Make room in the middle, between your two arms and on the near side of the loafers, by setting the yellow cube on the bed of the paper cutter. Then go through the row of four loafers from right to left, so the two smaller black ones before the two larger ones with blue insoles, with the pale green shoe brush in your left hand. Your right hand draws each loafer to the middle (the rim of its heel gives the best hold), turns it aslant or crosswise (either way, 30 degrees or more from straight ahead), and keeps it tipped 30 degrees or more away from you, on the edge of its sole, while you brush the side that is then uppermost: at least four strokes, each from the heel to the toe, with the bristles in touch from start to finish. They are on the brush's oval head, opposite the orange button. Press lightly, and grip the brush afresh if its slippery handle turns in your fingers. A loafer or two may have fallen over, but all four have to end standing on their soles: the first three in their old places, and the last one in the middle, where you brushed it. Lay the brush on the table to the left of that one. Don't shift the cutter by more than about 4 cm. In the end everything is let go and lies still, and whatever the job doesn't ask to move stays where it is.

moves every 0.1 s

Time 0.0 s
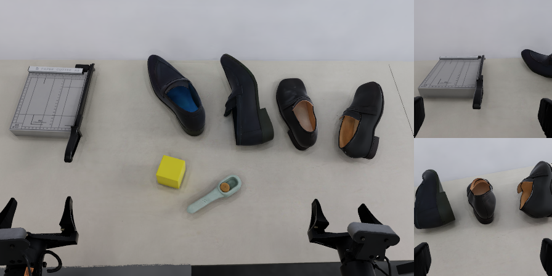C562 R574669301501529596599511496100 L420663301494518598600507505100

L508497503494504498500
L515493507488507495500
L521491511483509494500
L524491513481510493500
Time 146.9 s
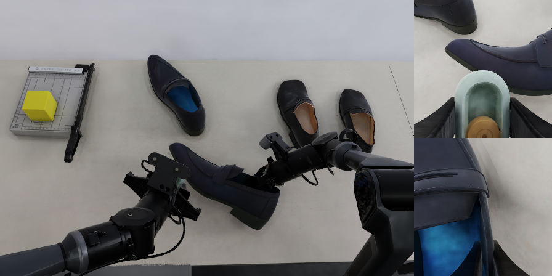C562 R531700324426566487553569549007 L486673315519575564589515456043

R492503490495501507493 L527501498506502505490
R492503489494500508493 L530504497507503506490
R491504488494500508493 L534505496507504506490
R492503488494500507493 L527503497506503505490
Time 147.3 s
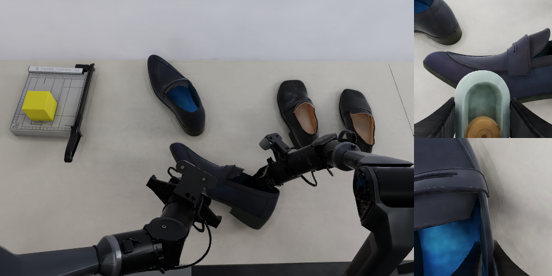C562 R531701324425565488552569550007 L497674313519572567585522453043

R492502488494500507493 L522503499505502504490
R492502488493501507493 L519503500505501504490
R492502488493501506493 L518503500505501504490
R492502487493501506493 L515502500505501504490
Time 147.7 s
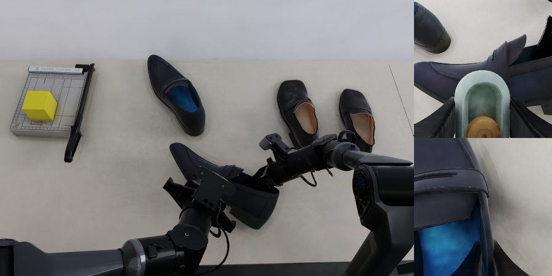C562 R531701325425565488552570550007 L504676313519570569583526451043

R492502487493501506493 L512501501504501503490
R493502488494500505493 L509500501504500503490
R495502490496499504493 L508500501504500503490
R497501491497498502493 L507501501503500503490
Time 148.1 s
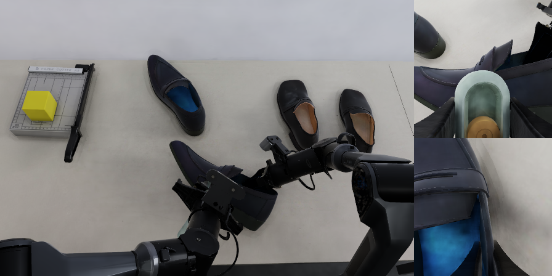C562 R530701324422561488550574545007 L508676312518569570581529450043

R498501492498498501493 L507501501503500502490
R499501494 L507500501503500502490
R500501496 L504500501503500502490
R500501498 L501499502503499502490
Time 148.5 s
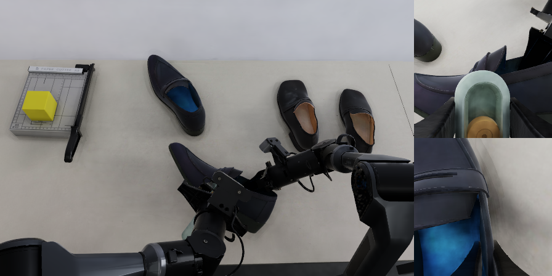C562 R529702322421560487549575544007 L510677312519569570581530449043

L499499502503499502490
L499499502
L499499502
L499499502
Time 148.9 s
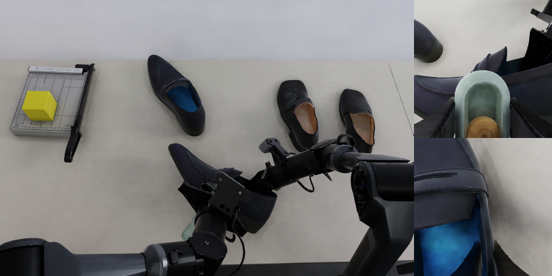C562 R529702322421560486549575544007 L510677312518568571580532450043

L499499502
hold
hold
hold
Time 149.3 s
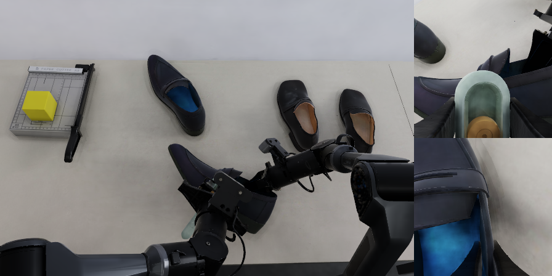C562 R529702322421560486549575544007 L510677313517567572580533451043

hold
R500501501 L513503493502503501490
R500502501 L525506486505506501490
R500502501 L532508482506507502490
R500502501 L534509481507508502490
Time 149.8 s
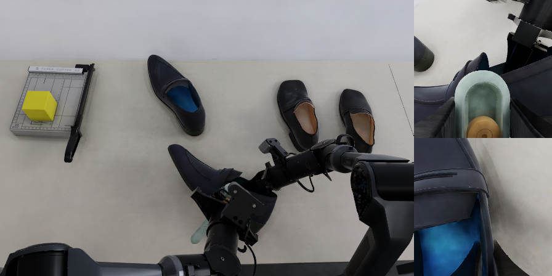C562 R529702322421560486549575545007 L518679308520564574576537447043

R500502502 L535509481507508502490
R500502501 L532508482507507502490
R500502501 L532513485506507504490
L531518487505506506490
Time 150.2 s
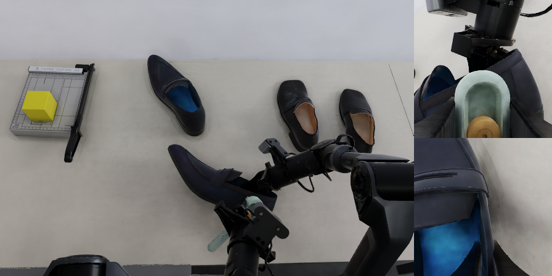C562 R529702322421560486549575545007 L530683303525559576570543444043

L528519490505506507490
L515518499503504505490
L504516507501502503490
L490501516499499497490
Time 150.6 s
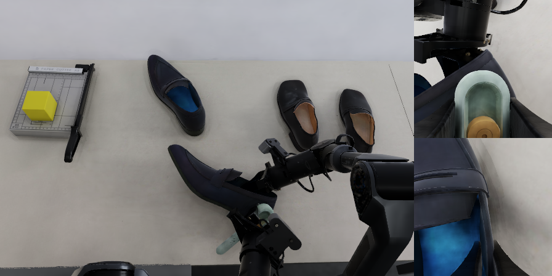C562 R529702322421560486549575545007 L536689301526558577566548442043

L480490523497498493490
L479491522498497494490
L471490529498493495490
L465492531498492496490
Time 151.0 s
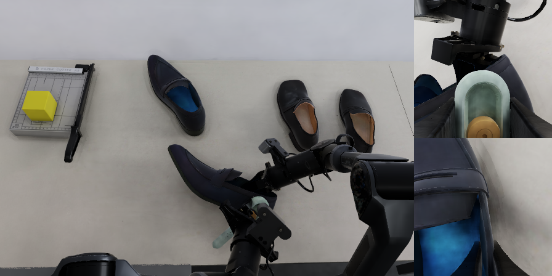C562 R529702322421560486549575545007 L531685305530558576570541441043

L458494534496490497490
L455497534494489499490
L451500530492489501490
L449504524489490502490
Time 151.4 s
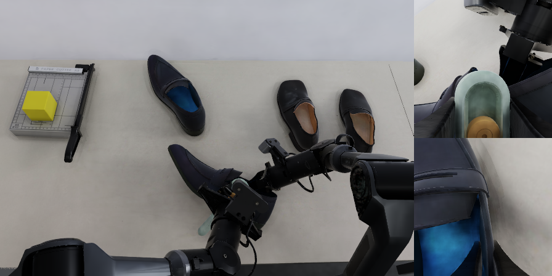C562 R529702322421560486549575545007 L520682314526561575577534446043

L449507521488491502490
L451509520487491501490
L451510521488491501490
L445513525488489503490
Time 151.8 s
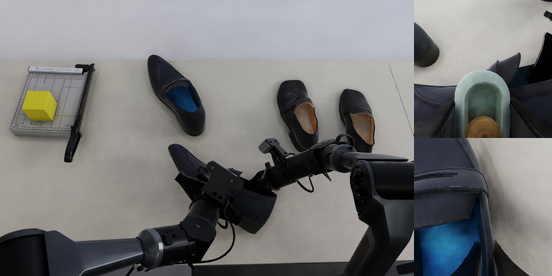C562 R529702322421560486549575544007 L507681320522569569582526448043

L447511527489488502490
L453511526490490500490
L459509528491491499490
L462507530492491498490
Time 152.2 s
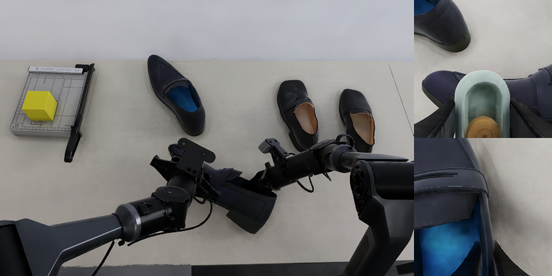C562 R529702322421560486549575544007 L494682330515575565588520457043

L464511532493491499490
L466514532493492499490
L477512522494495499490
L488499507496498500490
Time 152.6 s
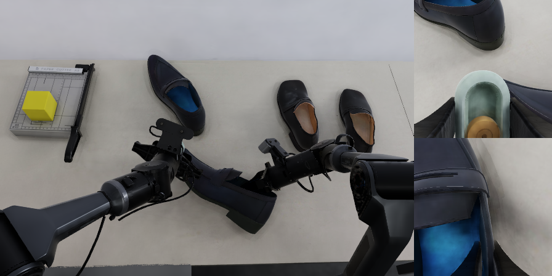C562 R529702322421560486549575544007 L483684339510578562592517464043

L496485496
L509484485501503501490
L521486476504505501490
L525491476505506500490
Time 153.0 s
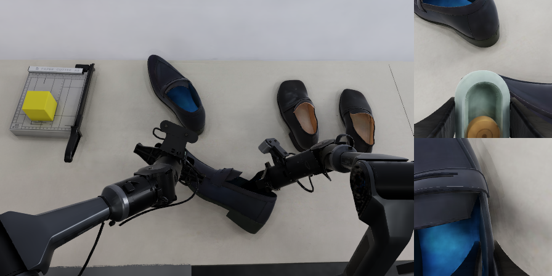C562 R529702322421560486549575545007 L487680334509578562590520461043

L527493475506506500490
L527494473506507501490
L522495476505506501490
L523496475505506501490
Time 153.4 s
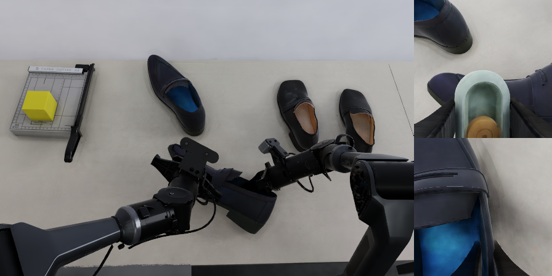C562 R529702322421560486549575545007 L496678326514573566586523456043

L522498476505505502490
L521499477505505502490
L514499485503503502490
L512498489502503501490
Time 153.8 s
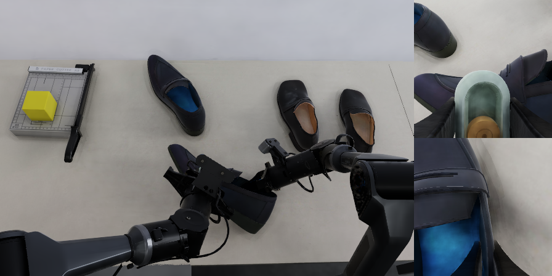C562 R529702322421560486549575545007 L503678320516571569583528452043

L511498490502502501490
L511498490502502501490
L510499490502502501490
L507499492502502501490
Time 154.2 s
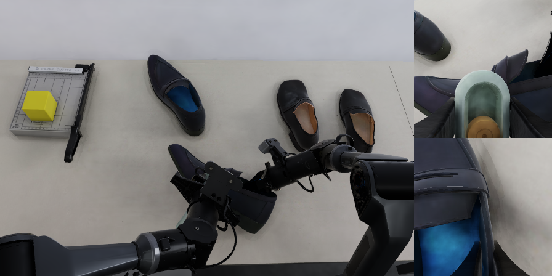C562 R529702322421560486549575545007 L507677316517569570582530451043

L506499494
L506499495501502500490
L506499494
L506499494501502500490
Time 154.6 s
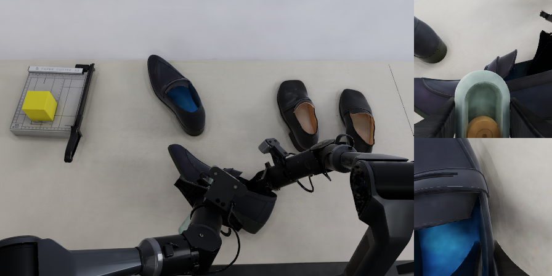C562 R529702322421560486549575545007 L509677314518568571580531449043

L505500496
L502500498
hold
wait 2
L513503493503502501490
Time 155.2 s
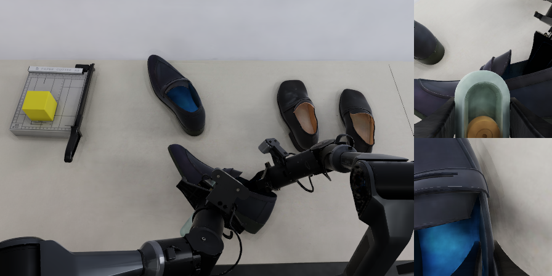C562 R529702322421560486549575545007 L510677314519568571580532449043

L525507485505505502490
L532508481506506502490
L535508480507507502490
L535508480507507503490
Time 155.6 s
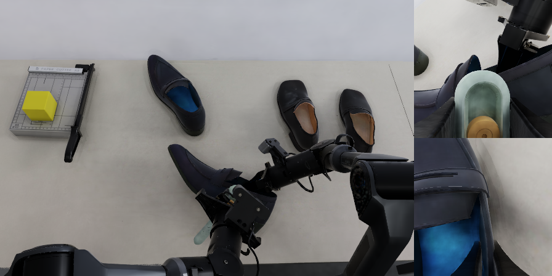C562 R529702322421560486549575545007 L521680308522563574575538445043

L533508481507507503490
L532513484506506504490
L532519486506506506490
L529520489505505507490
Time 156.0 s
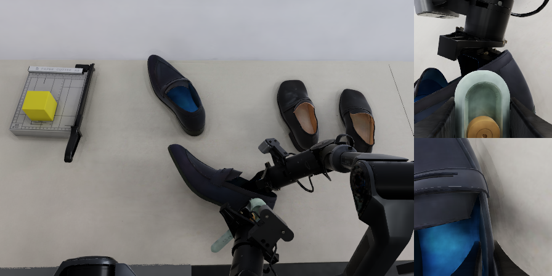C562 R529702322421560486549575545007 L531684303525560576569544443043

L517518497503504505490
L505515506501502503490
L489500516499499497490
L479489523498497492490
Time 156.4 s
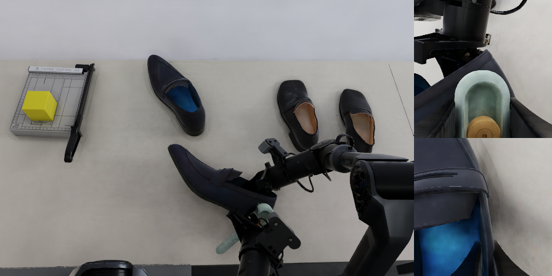C562 R529702322421560486549575545007 L535689301526559576565547441043

L469487530497494492490
L461487536497491494490
L457492537496490497490
L456496533494490498490
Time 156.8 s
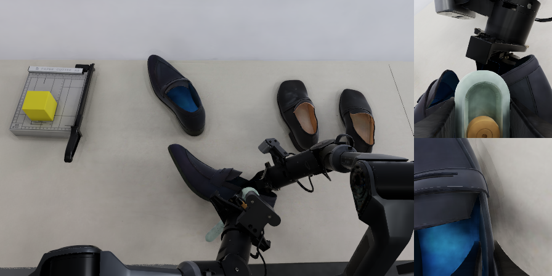C562 R529702322421560486549575545007 L526683310528559576573538443043

L453500528492490500490
L451503523489490501490
L451506520488491501490
L452508520488491501490
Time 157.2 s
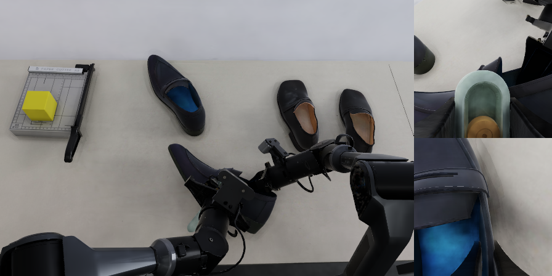C562 R529702322421560486549575544007 L513681317523566572579530447043

L452509521488491501490
L446512524488489502490
L450510525489489501490
L456510525490491500490
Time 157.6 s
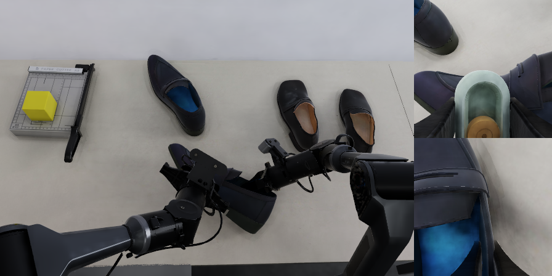C562 R529702322421560486549575544007 L499682325516573567585524453043

L461508528491491498490
L464506530492491497490
L465510531493491498490
L467513532493492499490
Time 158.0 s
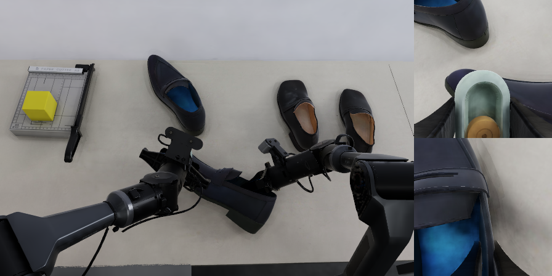C562 R529702322421560486549575544007 L487683335511577563591518462043

L479511522494495499490
L491497508496499499490
L497485497
L509484484501503500490
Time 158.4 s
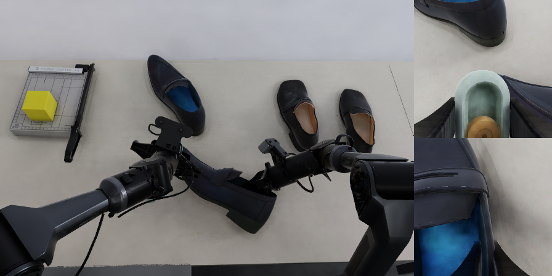C562 R529702322421560486549575545007 L483683338509580560592517464043

L519485474504505501490
L527489467505507501490
L530495467505508502490
L530498468505508502490
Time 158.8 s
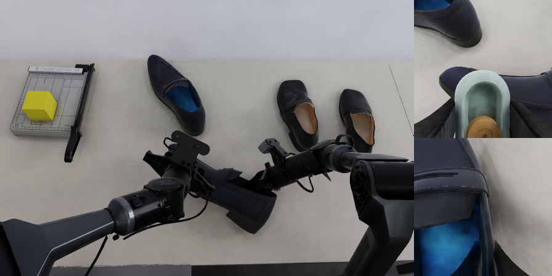C562 R529702322421560486549575545007 L492679328512576563588522457043

L529500470505507503490
L518502480503505502490
L521502483505505502490
L527500483508505501490
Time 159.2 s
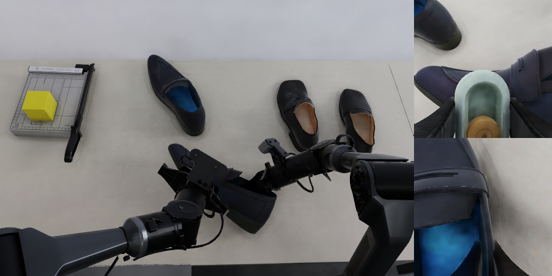C562 R529702322421560486549575545007 L500679321514573567584527452043

L535499479510507501490
L539499478510508500490
L538499479510508501490
L537499480510507501490
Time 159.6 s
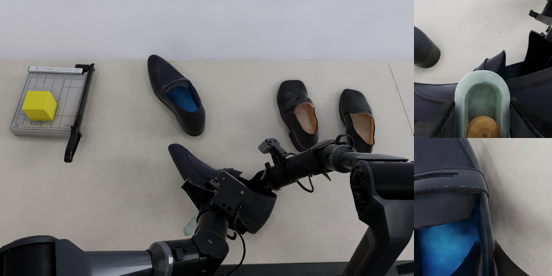C562 R529702322421560486549575545007 L512680314519567572579533448043

L524499487507504501490
L523502486505504501490
L526506483505505502490
L531508479505506503490
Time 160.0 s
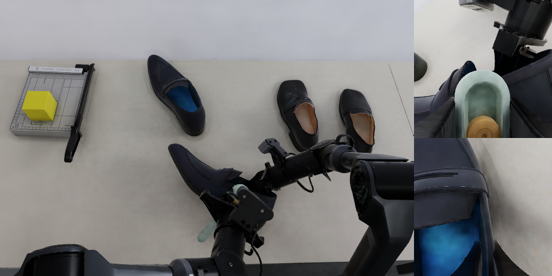C562 R529702322421560486549575545007 L523681308523561576574539446043

L522506484504505503490
L521510486503504504490
L523515486503504506490
L527520485503505508490
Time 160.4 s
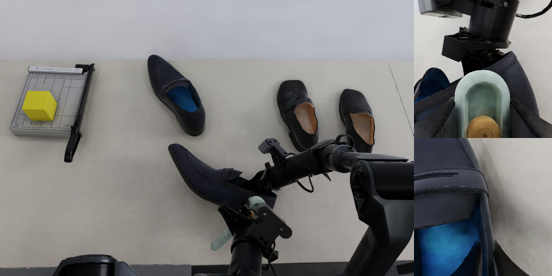C562 R529702322421560486549575545007 L531684304525559576571543444043

L518519492502504506490
L506517503501502503490
L489502516499499497490
L478489523498497493490
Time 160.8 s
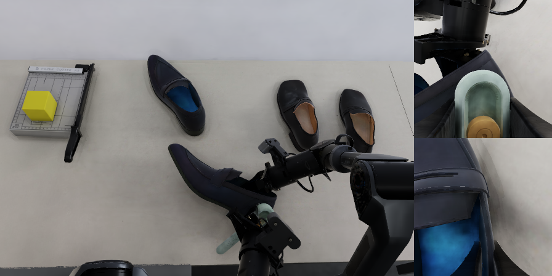C562 R529702322421560486549575545007 L535688301528559576566545440043

L468487531497495493490
L460487537497491494490
L456492538496489497490
L455497535495489499490
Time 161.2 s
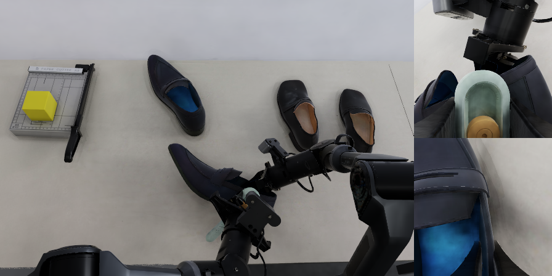C562 R529702322421560486549575545007 L526683310528559575573538443043

L451501529492489500490
L449504523489490501490
L449507521488490501490
L452508520488491501490
